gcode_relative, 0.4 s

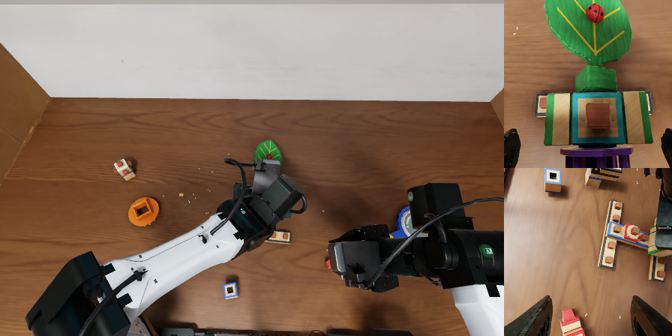R 168 -145 221, 14 63 -77, 96 11 27, 48. L 340 -4 130, 70 -5 -71, -10 -100 -2, 88. Camera 54 4 754, 49 3 -87, 3 -100 -2

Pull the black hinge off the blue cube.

T1 G91 G1 X0.0 Y0.0 Z0.0 A0.0 B0.0 C0.0 S49.0
T2 G91 G1 X-36.9 Y23.7 Z43.0 A-0.5 B7.5 C2.7 S75.5
